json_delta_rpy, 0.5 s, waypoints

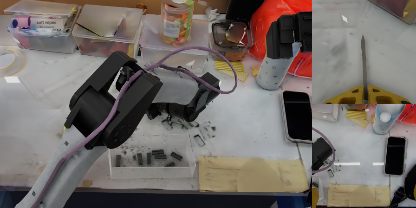R 275 -273 313, 49 0 -87, 1 -100 1, 94. L 405 18 12, 62 63 -47, 71 -70 -2, 3. Camera -119 -1 707, 58 -2 -82, -2 -100 2

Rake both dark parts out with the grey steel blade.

{"right": {"position": {"x": -0.1, "y": 0.0, "z": 0.0}}, "left": {"position": {"x": -5.5, "y": 11.2, "z": 26.4}, "rotation": {"roll": -1.9, "pitch": 2.9, "yaw": -21.4}, "grip": 0.00}}
